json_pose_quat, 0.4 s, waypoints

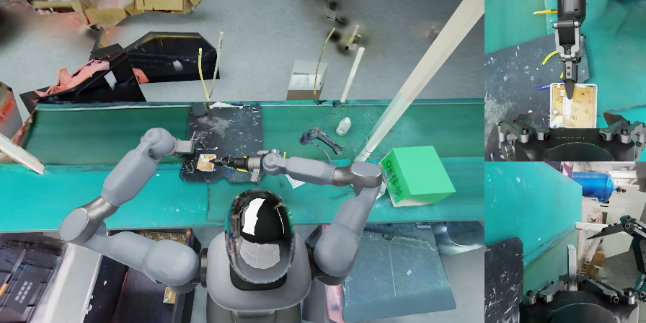R 486 164 202, 24 93 -26, -4 28 96, 12. L 486 201 231, 26 -36 -90, -93 15 -33, 102. Camera -97 29 1230, 49 -1 -87, -5 -100 -2
{"right": {"position": [0.486, 0.164, 0.202], "rotation": [0.109, 0.059, 0.792, 0.598], "gripper": 0.012}, "left": {"position": [0.486, 0.201, 0.231], "rotation": [0.011, 0.610, -0.759, 0.227], "gripper": 0.102}}

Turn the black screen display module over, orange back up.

{"right": {"position": [0.486, 0.165, 0.202], "rotation": [0.180, -0.036, 0.792, 0.582], "gripper": 0.000}, "left": {"position": [0.485, 0.199, 0.232], "rotation": [0.011, 0.609, -0.760, 0.228], "gripper": 0.103}}
